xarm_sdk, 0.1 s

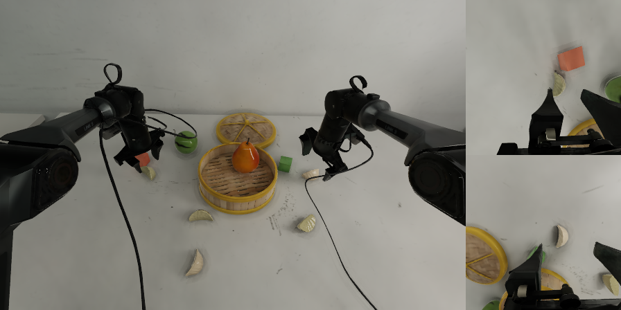R 495 -227 65, 16 -3 -99, -91 -39 -14, 93. L 505 258 56, 15 5 -99, 77 -63 8, 54. Camera 18 24 531, 74 -2 -67, 0 -100 2
right.set_servo_cartesian([495.4, -227.1, 64.6, -172.0, -4.9, -67.5])
right.set_gripper_position(793)
left.set_servo_cartesian([505.0, 257.7, 56.2, 175.1, -7.5, 51.2])
left.set_gripper_position(464)

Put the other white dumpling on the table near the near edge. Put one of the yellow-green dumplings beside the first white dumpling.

right.set_servo_cartesian([495.5, -227.8, 55.7, -173.0, -4.9, -68.0])
right.set_gripper_position(458)
left.set_servo_cartesian([506.4, 257.8, 49.0, 175.7, -6.9, 51.0])
left.set_gripper_position(460)
